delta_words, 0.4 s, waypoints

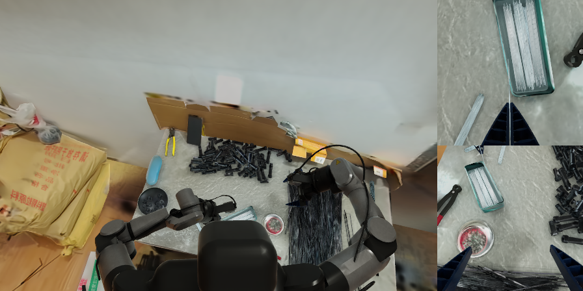R 311 1141 417, -59 81 0, 0 0 100, 98. L 22 1249 336, 42 90 12, 27 1 -96, 1. Camera 1313, 1 87 49, 100 -2 0

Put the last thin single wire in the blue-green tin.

R right 0 close 1 L right 47 down 1 near 2 ccw 5 close 1
